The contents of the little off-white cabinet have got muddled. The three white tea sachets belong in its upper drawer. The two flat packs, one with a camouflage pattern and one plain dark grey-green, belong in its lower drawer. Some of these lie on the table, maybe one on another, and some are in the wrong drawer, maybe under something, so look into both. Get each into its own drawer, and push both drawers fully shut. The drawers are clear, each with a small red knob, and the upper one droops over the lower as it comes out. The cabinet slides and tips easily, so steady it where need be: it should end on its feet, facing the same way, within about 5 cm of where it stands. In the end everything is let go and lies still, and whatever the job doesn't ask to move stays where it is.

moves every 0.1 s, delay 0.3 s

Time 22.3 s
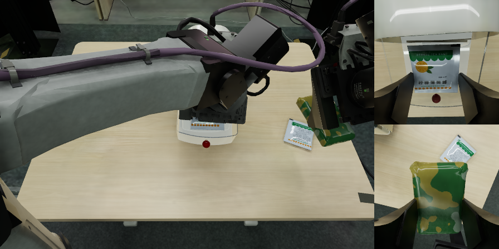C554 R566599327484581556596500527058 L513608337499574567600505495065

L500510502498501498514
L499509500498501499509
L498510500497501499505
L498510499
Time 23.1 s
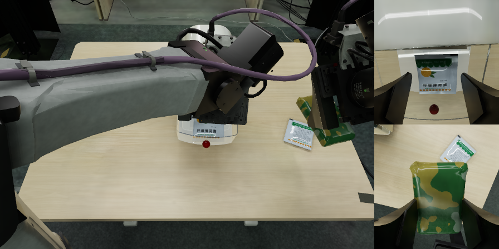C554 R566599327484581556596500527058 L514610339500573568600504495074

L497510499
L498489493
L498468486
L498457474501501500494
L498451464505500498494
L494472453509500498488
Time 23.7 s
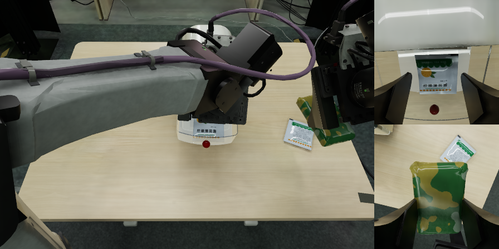C554 R566599327484581556596500527058 L513609339499574567600505495074

L490489453512498498488
L486507457514496499490
L488521468516495498488
L493524477518495495488
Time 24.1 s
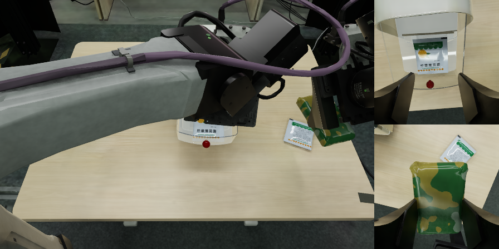C554 R566599327484581556596500527058 L515599327505569572599503490059

L495517487518494493491
L499511509516494491493
L501508528514495490495
L501506531511496491500
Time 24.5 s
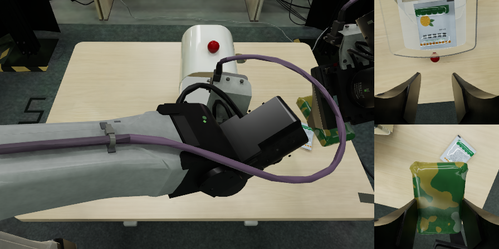C554 R566599327484581556596500527058 L512610315502563578599510489045

L501496538508497494500
L506486541506499496500
L506485537504500498500
L511482538503501498500
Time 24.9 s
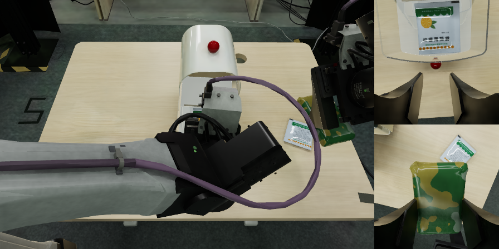C554 R566599327484581556596500527058 L512614321503554584600504494040

L514478542503502496500
L513479540503502496500
L511482536503502496500
L511485532502503496500
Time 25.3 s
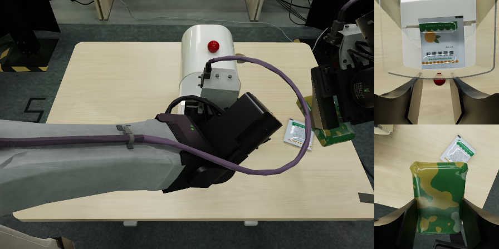C554 R566599327484581556596500527058 L512613332500553585600506496040

L510487529502503496500
L510488528502502496500
L509489519502502496500
L509490513502502496500
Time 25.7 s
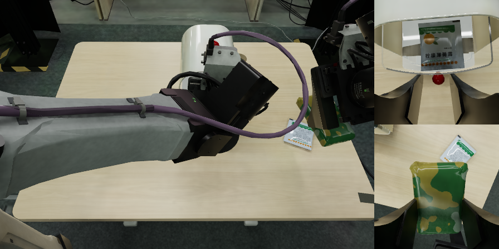C554 R566599327484581556596500527058 L513610342500553585600506496040

L508490509502502495500
L507489508503501495500
L506489494503501495500
L504488479503501495500
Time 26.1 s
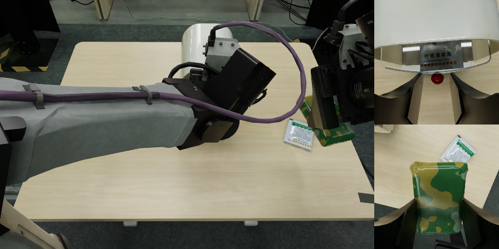C554 R566599327484581556596500527058 L513610345501553585600507495040

L502488467503501495500
L499503468505500495500
L495518476507498496500
L493530486507496497500
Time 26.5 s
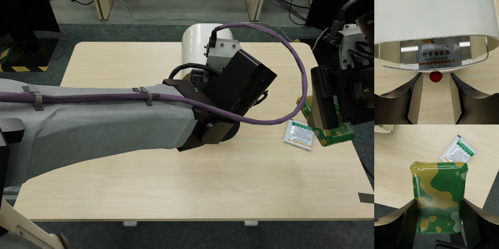C554 R566599327484581556596500527058 L515610341503553585600506493040

L498530496509496495500
L504524505510497494500
L505522508510497494500
L505516507509498494500
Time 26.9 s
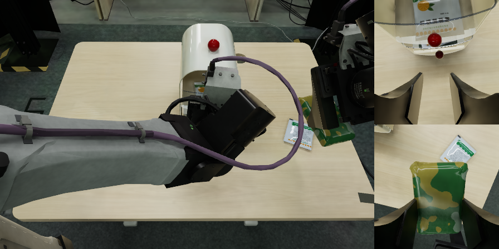C554 R566599327484581556596500527058 L513619334503550587599507492040

L505506511508499495500
L504500513506499495500
L502497514505499496500
L501498513503499498500
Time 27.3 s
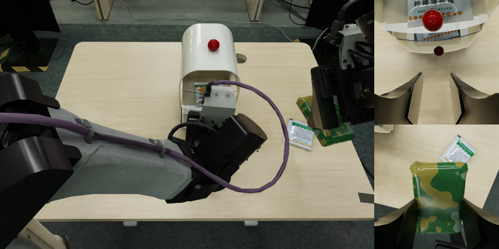C554 R566599327484581556596500527058 L513627335503545589600505494040

L499499513
L499500513
L502498513
L504496512502501497500
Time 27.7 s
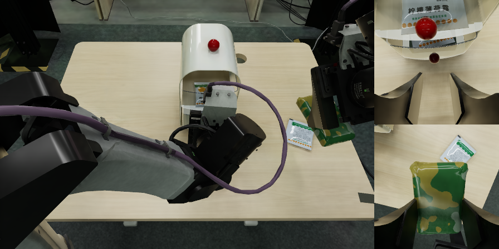C554 R566599327484581556596500527058 L514627338504543590600504494040

L506495510502501496500
L507494507501502496500
L507494506501501496500
L506494506501501497500
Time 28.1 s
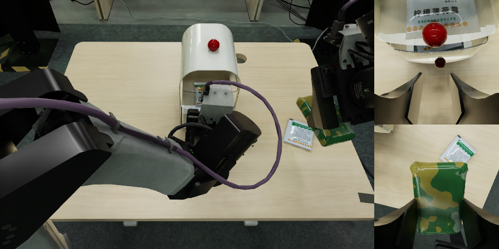C554 R566599327484581556596500527058 L513629340502542591600506495040

L506494506501501497500
L505495505501501497500
L505495505501501497500
L505495505501501497500
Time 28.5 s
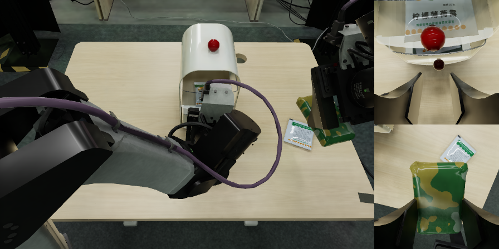C554 R566599327484581556596500527058 L513628340502542591600505495040

L505495505501501497500
L505495505501501497500
L505495505501501497500
L504496504501501497500
L504497503
L502498501
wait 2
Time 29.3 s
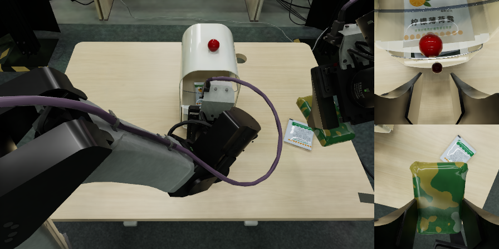C554 R566599327484581556596500527058 L514627341504542591600503494040

hold
L500498505
L500497510500499499500
L500497513
L501497514
L500500508
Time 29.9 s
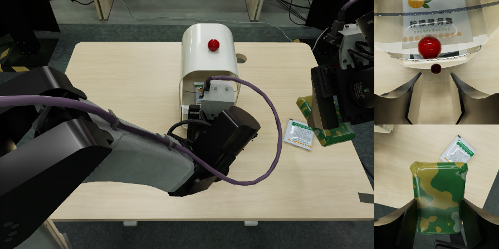C554 R566599327484581556596500527058 L514627343504541591600503494040

L501500504
L501500502500500500494
L501500502500499500494
L501500502500499500488
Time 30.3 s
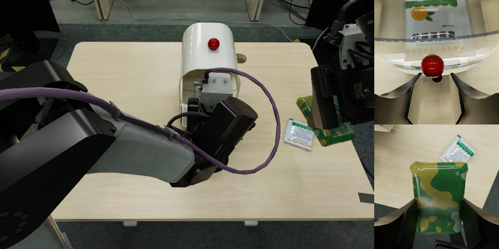C554 R566599327484581556596500527058 L514626346504542591600502495040

L501499502500499500488
L500499501500499500488
L500499501500499500488
L499500501500499500488
